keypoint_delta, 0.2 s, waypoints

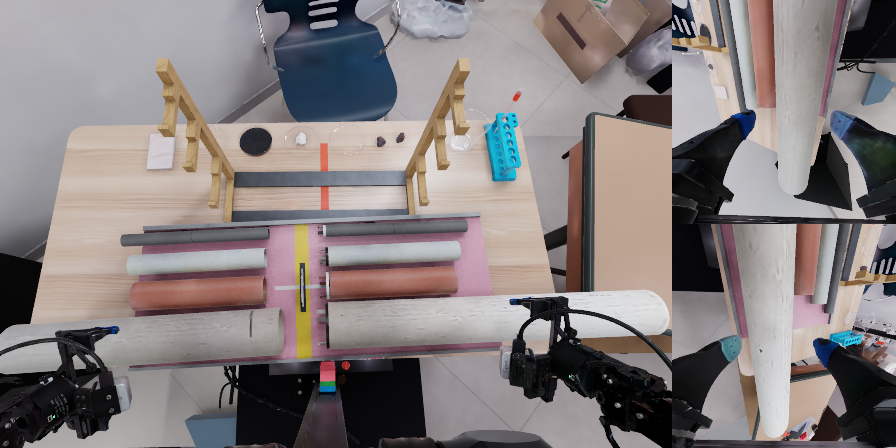R 323 639 4, -26 87 43, -2 -45 89, 92. L -353 638 -42, 23 86 46, 6 46 -89, 91. Camera 833, 2 96 29, 100 -2 0

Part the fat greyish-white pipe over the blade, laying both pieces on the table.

done
